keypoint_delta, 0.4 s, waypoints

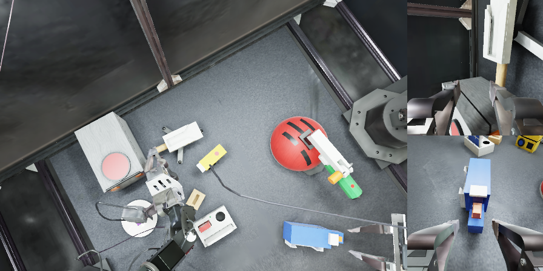R 365 679 -149, -82 57 5, 4 -3 100, 45. L -121 657 60, -36 45 82, 22 89 -39, 36. Camera 753, 0 99 17, 100 0 0

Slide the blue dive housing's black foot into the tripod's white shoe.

R497531494489488507500492516 L496528501498495502503503499
